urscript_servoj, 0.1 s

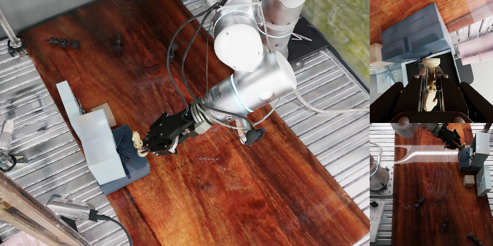R joints -10 -32 36 140 -131 34 -13, 542 174 131, 78 -19 -59, 38 90 20, 13. Camera 637 550 1007, -23 -39 -89, -88 47 2
servoj([-0.1741, -0.5562, 0.6257, 2.4359, -2.2811, 0.5868, -0.2207])
rq_move(219)

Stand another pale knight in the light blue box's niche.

servoj([-0.0544, -0.6120, 0.5030, 2.4481, -2.3064, 0.4104, -0.3120])
rq_move(246)
